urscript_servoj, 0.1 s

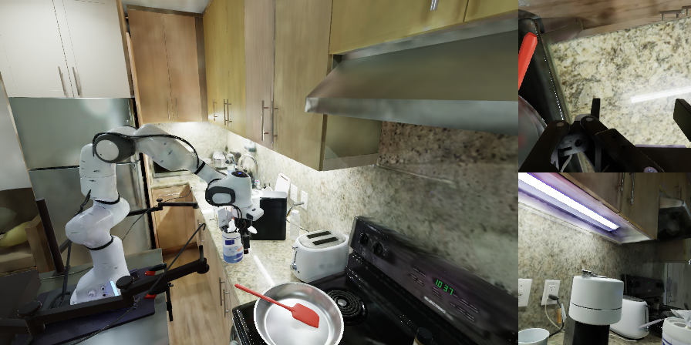R joints -34 9 15 -125 0 136 -7, 533 -184 230, 5 3 -100, 24 97 4, 72. Camera 203 -1040 863, 40 86 -30, 91 -42 0
servoj([-0.5953, 0.1548, 0.2550, -2.1774, -0.0052, 2.3770, -0.1228])
rq_move(48)

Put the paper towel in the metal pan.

servoj([-0.5687, 0.1482, 0.2958, -2.1292, 0.0132, 2.3045, -0.2196])
rq_move(34)
